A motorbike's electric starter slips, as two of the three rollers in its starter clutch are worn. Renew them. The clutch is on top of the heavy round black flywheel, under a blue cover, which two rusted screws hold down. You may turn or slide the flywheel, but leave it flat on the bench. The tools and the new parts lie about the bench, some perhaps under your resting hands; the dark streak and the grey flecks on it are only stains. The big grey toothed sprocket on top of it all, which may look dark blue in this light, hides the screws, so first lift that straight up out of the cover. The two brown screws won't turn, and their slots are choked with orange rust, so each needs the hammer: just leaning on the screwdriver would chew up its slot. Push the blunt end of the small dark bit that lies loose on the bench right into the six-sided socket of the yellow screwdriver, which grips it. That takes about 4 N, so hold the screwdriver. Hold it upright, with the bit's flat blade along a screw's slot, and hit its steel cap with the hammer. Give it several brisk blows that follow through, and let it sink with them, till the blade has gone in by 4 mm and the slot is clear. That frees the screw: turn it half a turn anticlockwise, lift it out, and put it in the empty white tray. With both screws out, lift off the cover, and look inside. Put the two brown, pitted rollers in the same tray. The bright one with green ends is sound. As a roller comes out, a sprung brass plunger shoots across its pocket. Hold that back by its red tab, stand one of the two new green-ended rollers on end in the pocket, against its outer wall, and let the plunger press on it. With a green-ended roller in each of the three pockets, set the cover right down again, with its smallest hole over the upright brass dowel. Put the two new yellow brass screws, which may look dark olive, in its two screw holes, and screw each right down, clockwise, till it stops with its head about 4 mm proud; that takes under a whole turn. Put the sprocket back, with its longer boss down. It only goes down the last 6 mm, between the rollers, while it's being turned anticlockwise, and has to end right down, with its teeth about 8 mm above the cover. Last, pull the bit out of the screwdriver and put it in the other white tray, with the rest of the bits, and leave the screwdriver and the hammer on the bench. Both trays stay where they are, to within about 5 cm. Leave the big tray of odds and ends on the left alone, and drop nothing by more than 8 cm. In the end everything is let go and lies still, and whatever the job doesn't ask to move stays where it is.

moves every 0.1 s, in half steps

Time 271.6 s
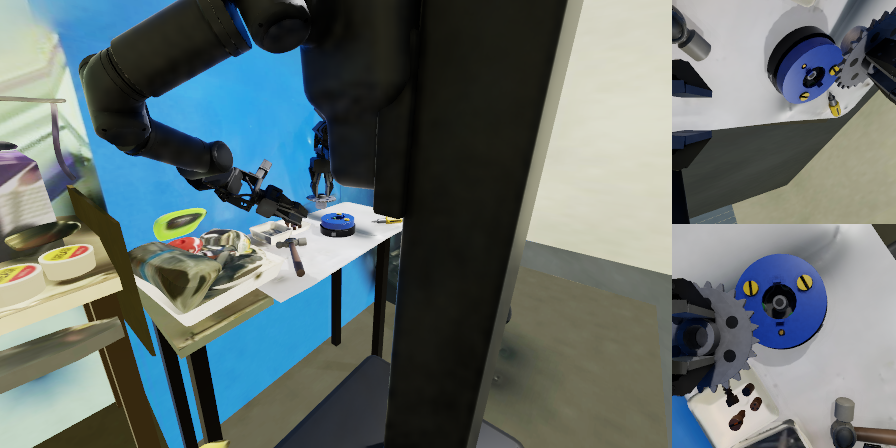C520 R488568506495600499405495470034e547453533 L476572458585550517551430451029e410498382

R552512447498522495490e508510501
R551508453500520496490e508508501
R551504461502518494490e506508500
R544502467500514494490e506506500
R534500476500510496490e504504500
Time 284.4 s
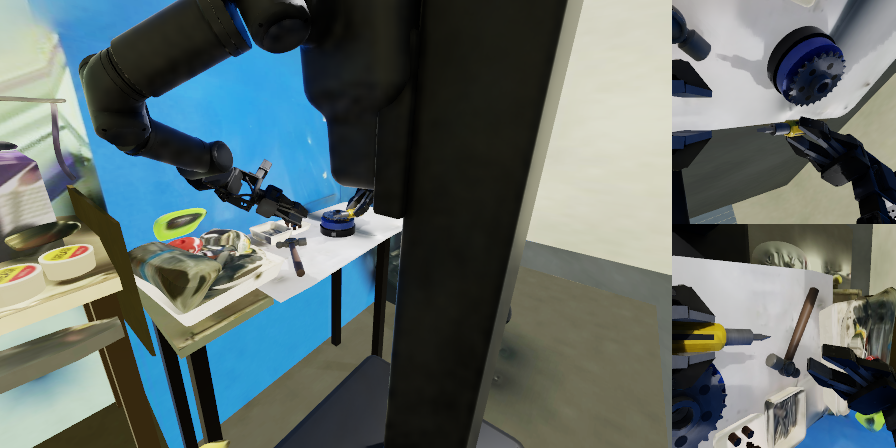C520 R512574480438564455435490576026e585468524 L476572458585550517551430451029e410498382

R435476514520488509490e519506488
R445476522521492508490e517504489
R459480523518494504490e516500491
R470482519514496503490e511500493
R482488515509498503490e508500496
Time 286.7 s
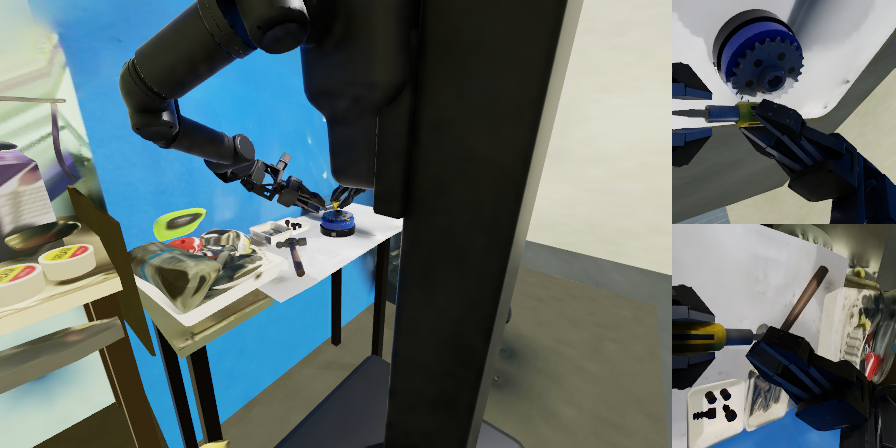C520 R500569485438568461430473566026e589468522 L489569475585550517551430451020e414497399

L503500503500500500475
L500500500500500500486
L500500500500500500494
L500500500500500500494
L500500500500500500494
L492500493
L485500484
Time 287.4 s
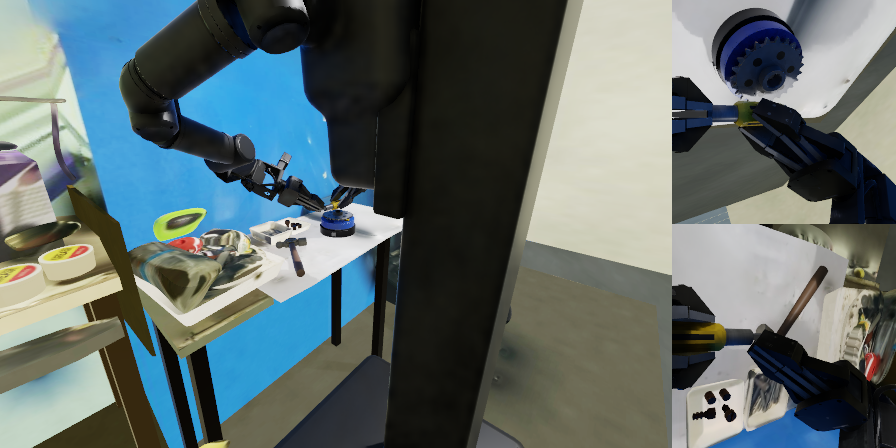C520 R500569485438568461430473566026e589468522 L488569474585550517551430451007e414497399

L480502480
L483502483
L486500486
L495500492
L494500493
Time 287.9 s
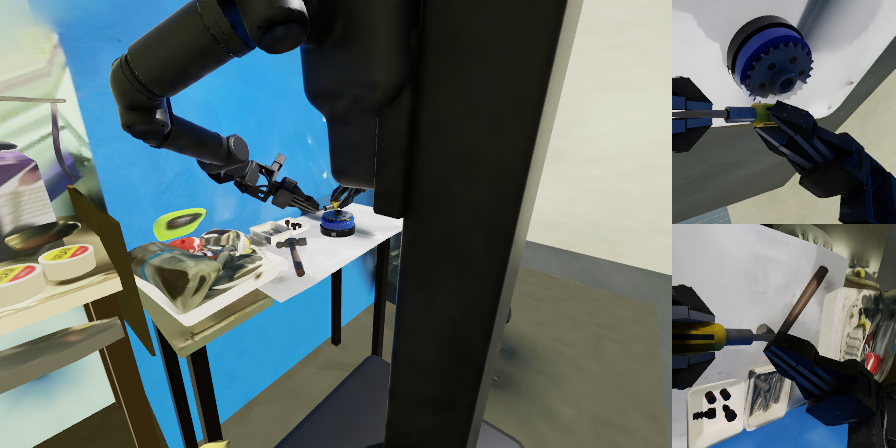C520 R500569485438568461430473566026e589468522 L485569471585550517551430451007e412497396

L493500491
L491500490
L493498491
L494498493
L495500496
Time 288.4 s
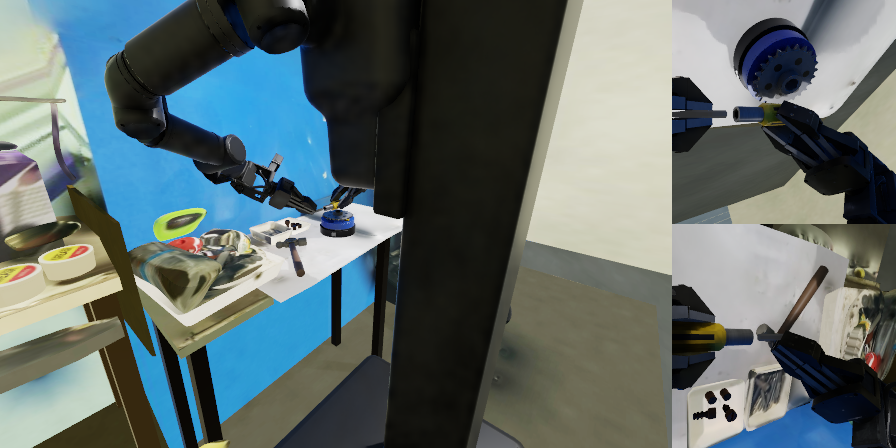C520 R500569485438568462430473566026e589468522 L483569469585550517551430451007e411496394

hold
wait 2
L501470498
L500440500
L499452504
L499482504
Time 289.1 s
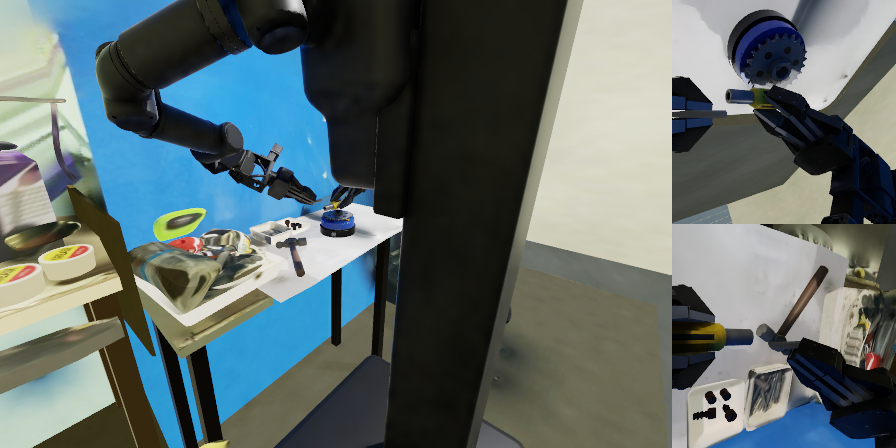C520 R500569485438568461430473566026e589468522 L483561469585550517551430451007e409492393

hold
hold
L498504499499500502494e500500500
L494516504502496507494e501502498
L487530512505490515494e501506492
L482542515508486518494e501510485
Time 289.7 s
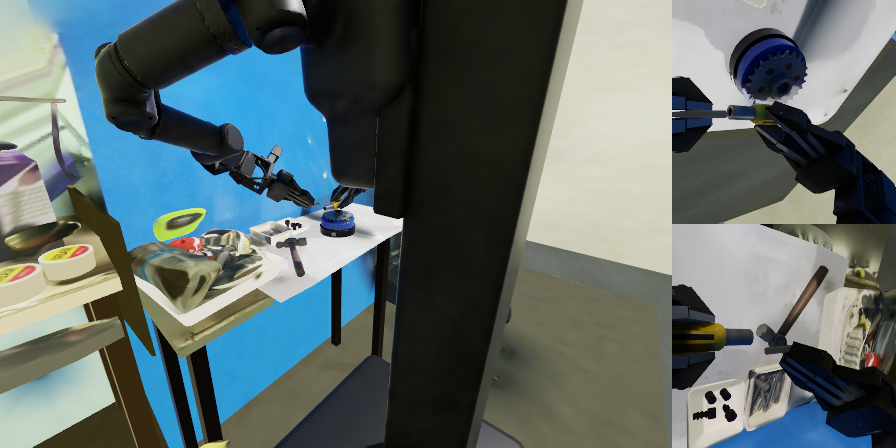C520 R500569485438568461430473566026e589468522 L480566471580556523559435452007e409493392

L477548517511482523494e502514482
L469554521511478528494e503514480
L465552521513476528494e504516478
L458550521514474531494e503516475
L453546517514472531494e503518474
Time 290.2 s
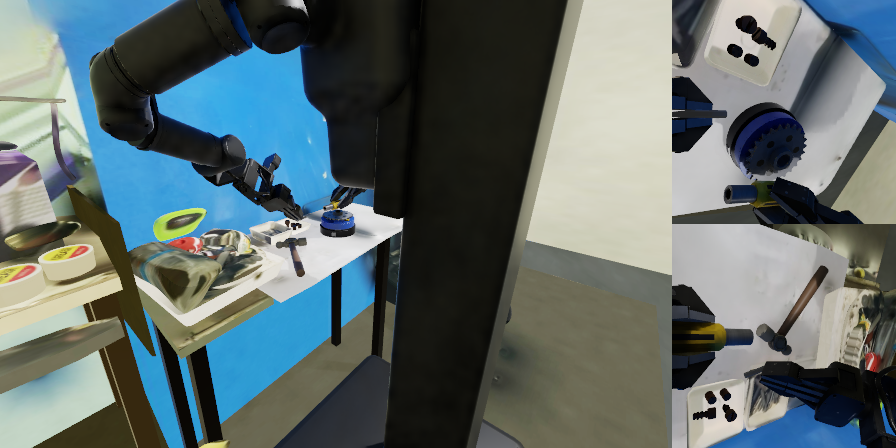C520 R500569485438568461430473566026e589468522 L470579478554570546584461462007e410497386

L450538516514470531494e504518472
L445532510513468528494e504516472
L447524504514470526494e505514474
L448518498512470526494e505514474
L455512494509472522494e506512477
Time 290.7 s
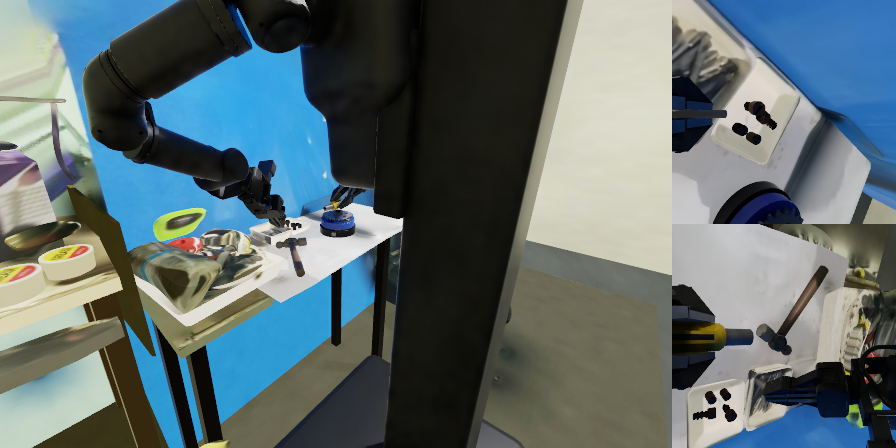C520 R500569485438568461430473566026e589468522 L454585480517573566598490485007e411500380

L460506494508476518494e505510481
L469502493507480515494e504508482
L476502491505486510494e503506486
L489500494502492505494e501504492
L495500496e501502496
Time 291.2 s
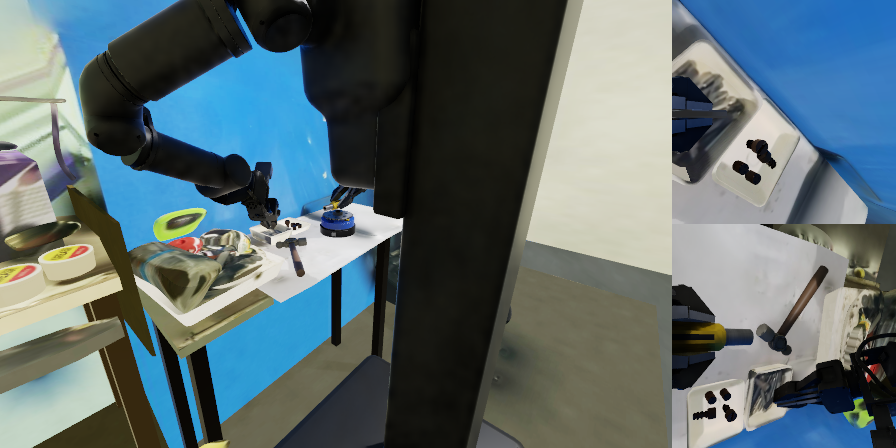C520 R500569485438568461430473566026e589468522 L447586479500571570600501499007e411502376

hold
hold
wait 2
L499520502
L499540502
L503532499500500500514
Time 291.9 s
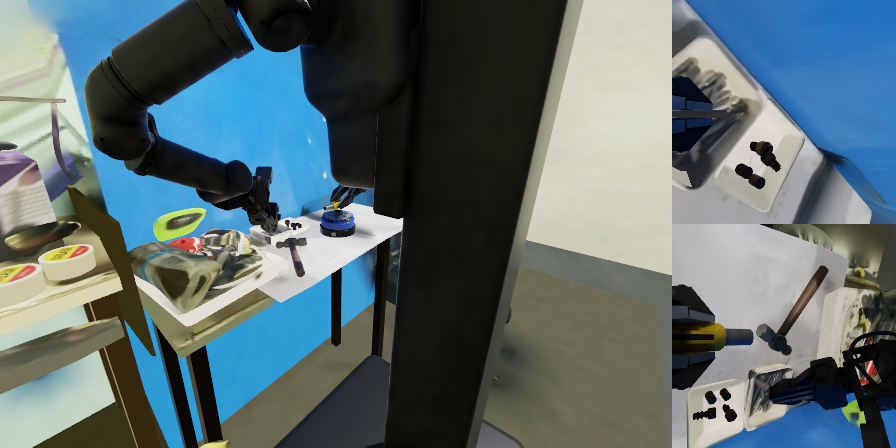C520 R500569485438568461430473566026e589468522 L447590479500571571600501499008e413504377

L503514497500502500514
L502502501501502498511
hold
hold
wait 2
L505462493
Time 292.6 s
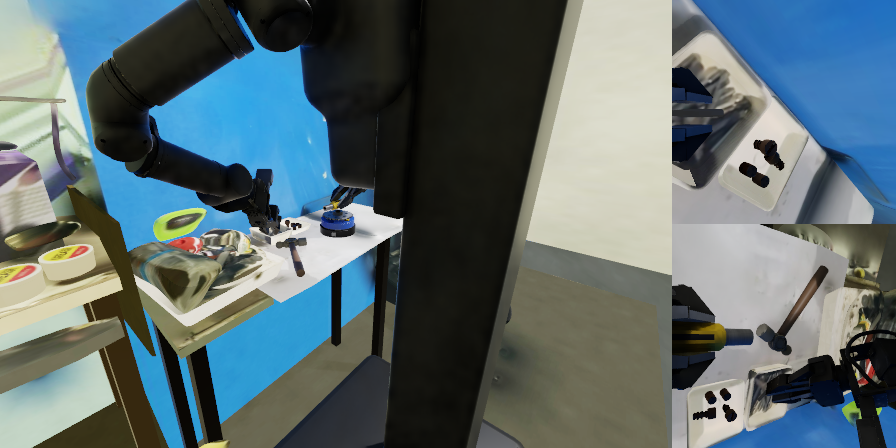C520 R500569485438568461430473566026e589468522 L448589479501571571600500499019e413503376

L510422489
L520404486
L529404479
L521444484
L507478498
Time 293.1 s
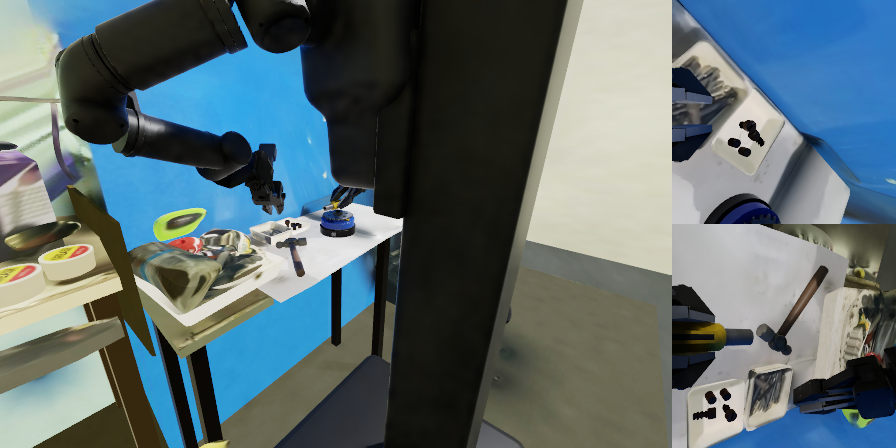C520 R500569485438568461430473566026e590468521 L452572475501571571600500499019e408496372

hold
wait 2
R500470500
R500440500
R492452504
R490480505
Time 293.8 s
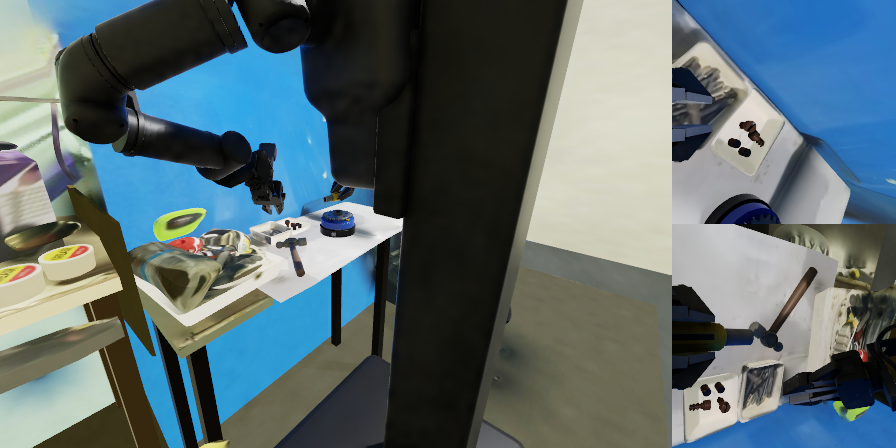C520 R500562485438568461430474566026e598468515 L452572475501571571600500499019e408496372

R497498503
hold
R501502498498500499490e497500503
R512512491490502498490e493500506
R525526484482506496490e488502510
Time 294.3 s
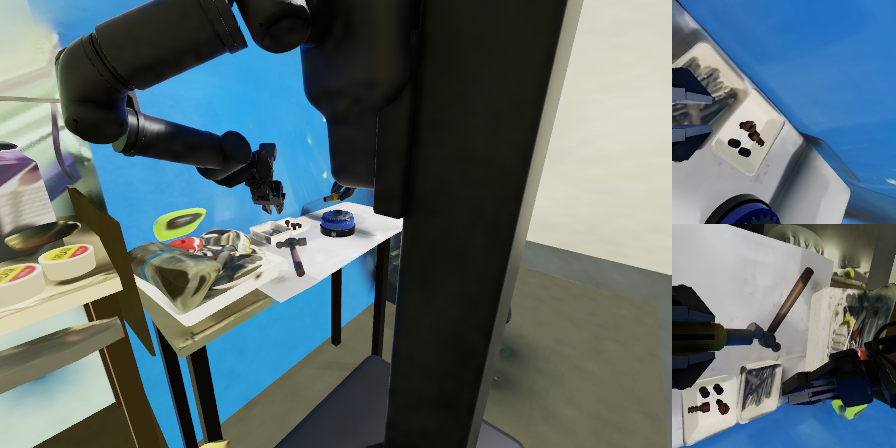C520 R501563484437566459431477569026e597468516 L452572475501571571600500499019e408496372

R543542482477512494490e485504512
R559548483473516492490e480504514
R575556493473520488490e477502515
R586556510475526487490e473500520
R595552533481528487490e471498521
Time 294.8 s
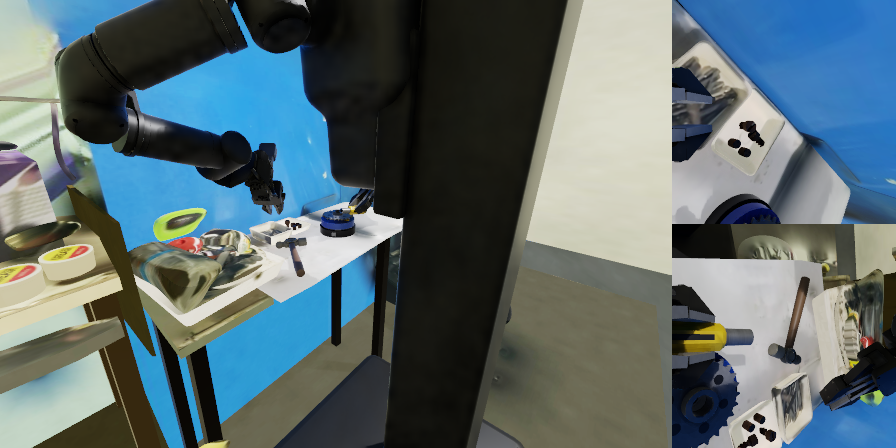C520 R517574484433560457445498584026e592468520 L452572475501571571600500499019e408496372

R605550551487530484490e472498519
R609542570495532483490e472496519
R611532579502528484490e472496518
R604518587506524485490e473494516
R590508591509520488490e476496513
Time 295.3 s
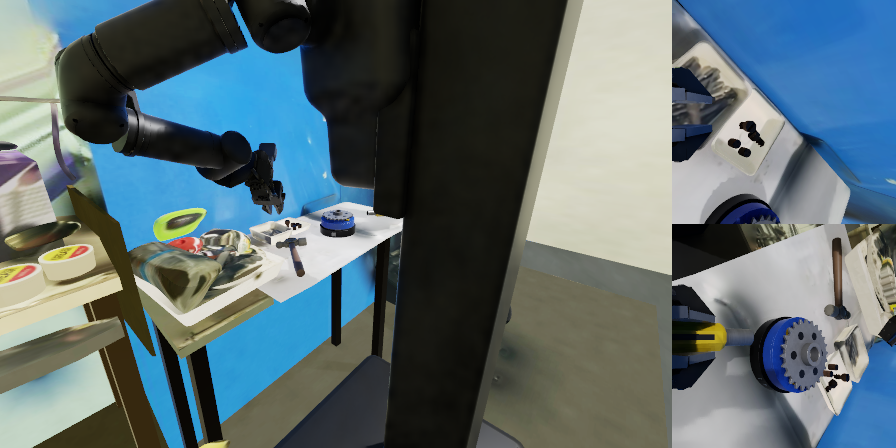C520 R541581504430567475471504596026e585467524 L452572475501571571600500499019e408496372

R575500581512514491490e481496510
R556496561511510493490e485496507
R536496537506506496490e490496505
R514498514e495498502
R506502502
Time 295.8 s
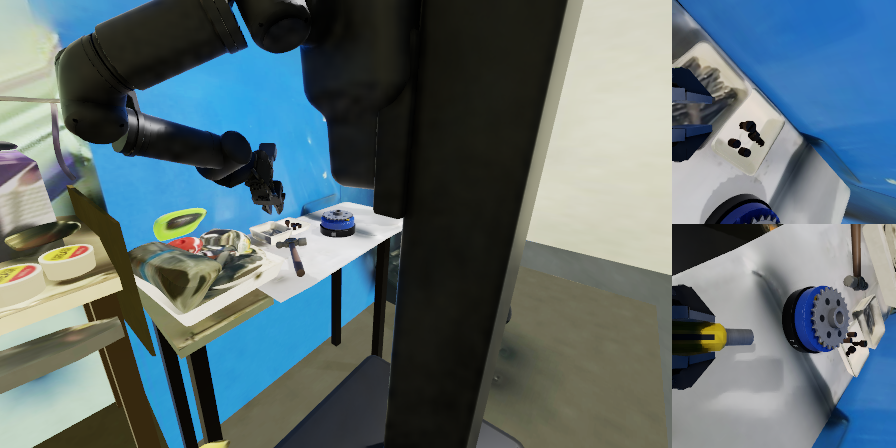C520 R551580516431570485478499597026e583467525 L452572475501571571600500499019e408496372

hold
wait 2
R501512498
R500524500
R500528500
R499526502
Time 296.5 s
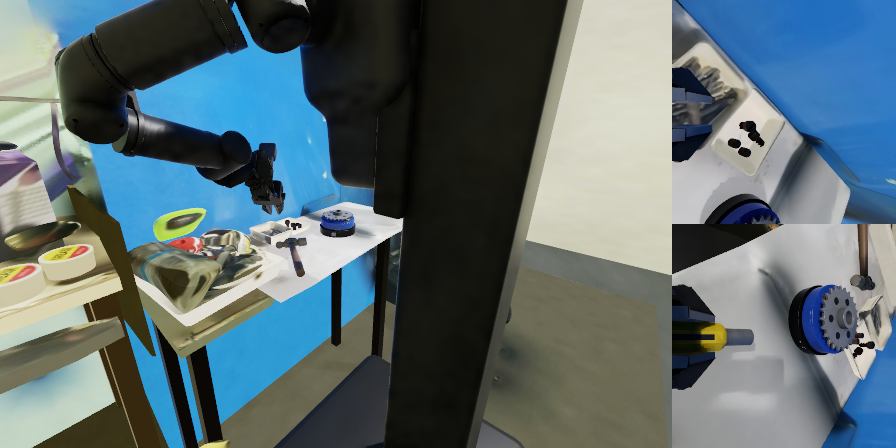C520 R551584516431571484477499597026e586470523 L452572475501571571600500499019e408496372

R500526500
R501528498
R503532497
R502530494
R502522494
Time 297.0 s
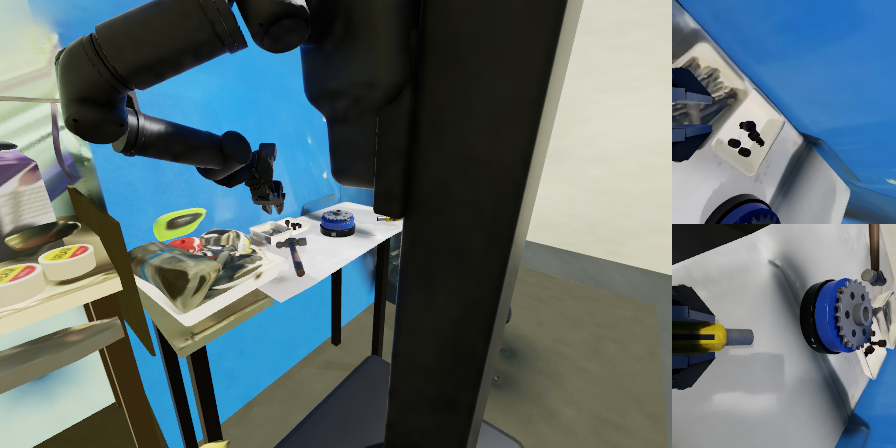C520 R551591516431571485478499598026e585477523 L452572475501571571600500499019e408496372

R501516496
R499508497498500499515
R499504497498498499515
R499500497500498500512
hold
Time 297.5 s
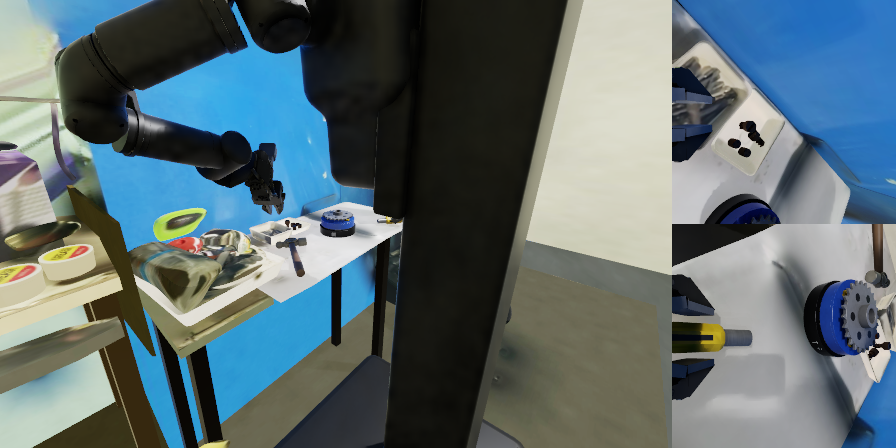C520 R551592516431571484477500597038e584479523 L452572475501571571600500499019e408496372

hold
hold
hold
R500462500
R501438503
R492442510501506503500
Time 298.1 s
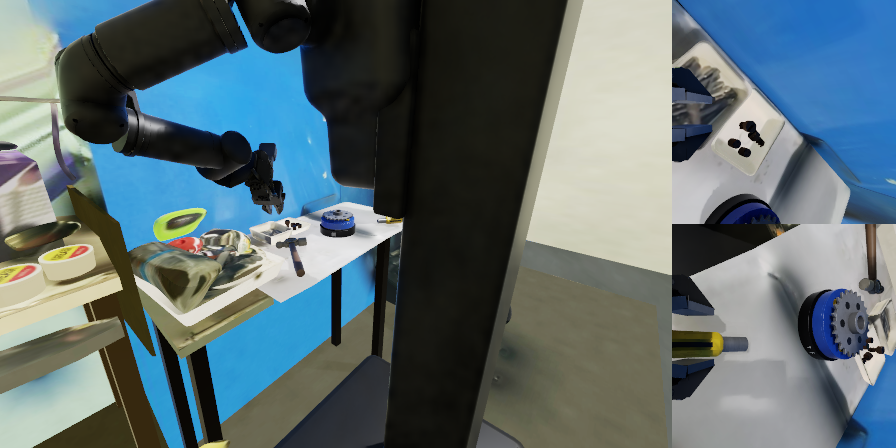C520 R553586515432572483477501597038e588470522 L452572475501571571600500499019e408496372

R484430509e452448533
R492412505e414440549
R501406503
R507408498
R504446501
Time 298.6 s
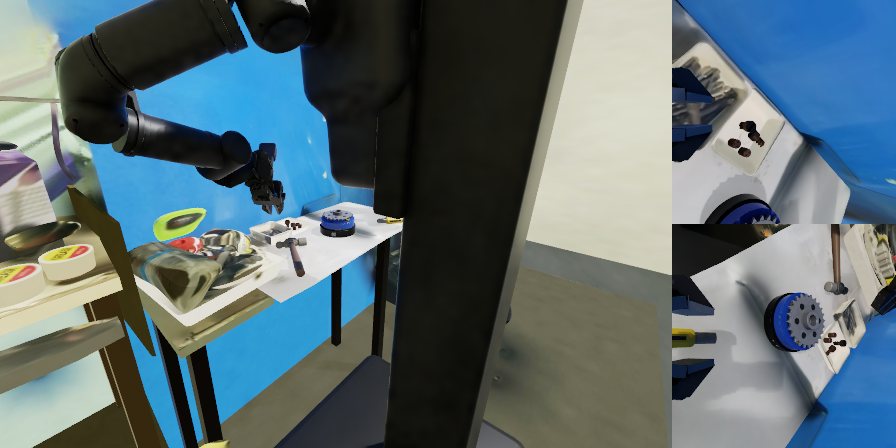C520 R551565516431571484478500597038e574456529 L452572475501571571600500499019e408496372

R502484501
hold
hold
hold
hold
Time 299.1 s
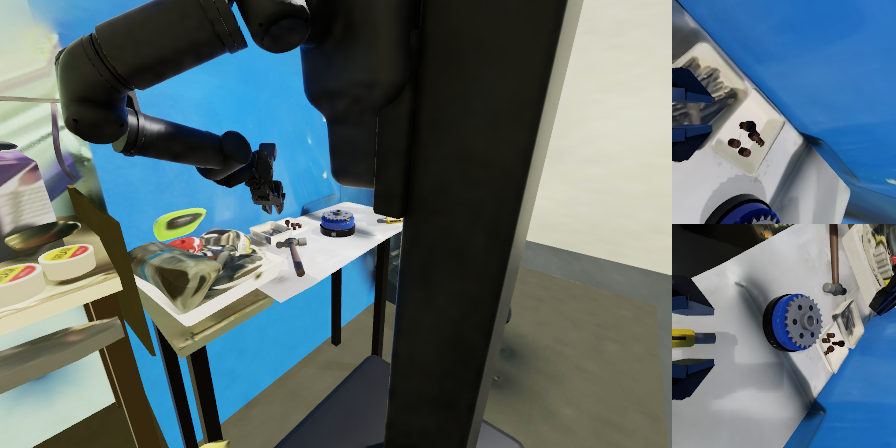C520 R551564515431571484478500597038e573455530 L452572475501571571600500499019e408496372

hold
hold
hold
hold
hold
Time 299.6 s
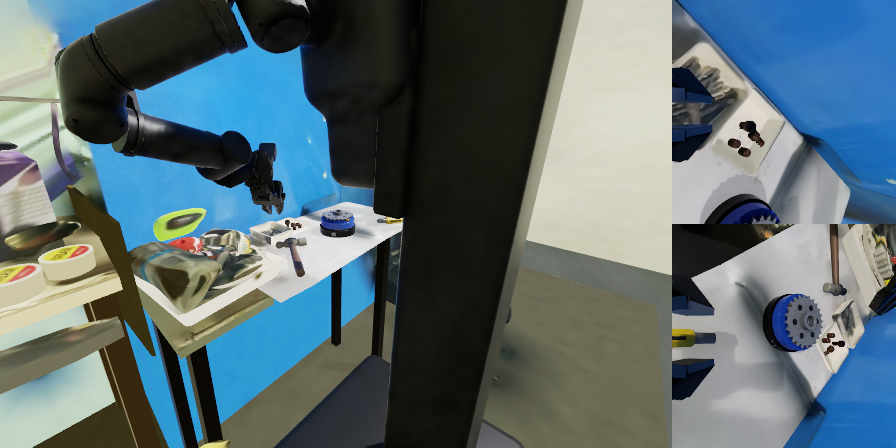C520 R551564516431571484478500597038e572455530 L452572475501571571600500499019e408496372

hold
hold
hold
hold
hold
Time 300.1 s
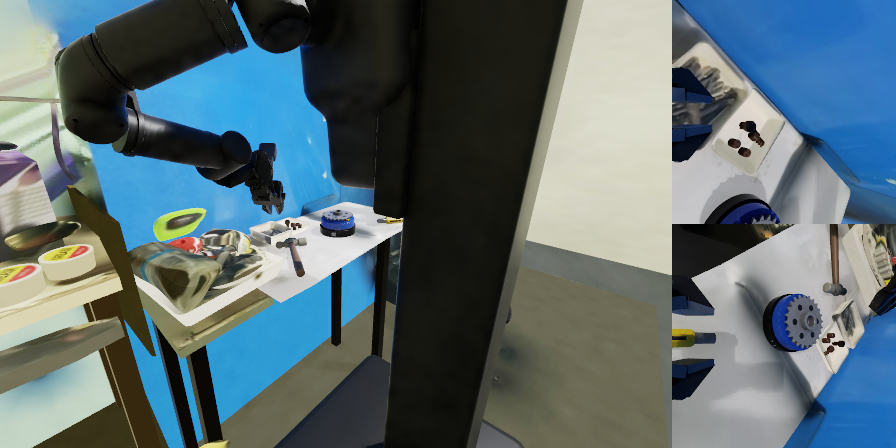C520 R551564516431571484478500597038e572455530 L452572475501571571600500499019e408496372

done
